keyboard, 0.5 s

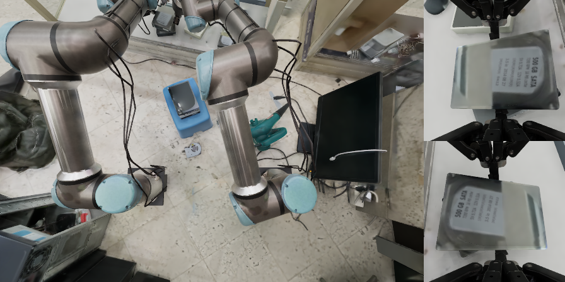R -181 771 780, -30 89 35, 31 -25 92, 0. L -307 765 812, 33 91 24, -29 34 -89, 1. Camera 838, 0 99 16, 100 0 0

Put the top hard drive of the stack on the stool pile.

R> d22 r21 s81 q7 L> d19 r21 s93 q6 x1
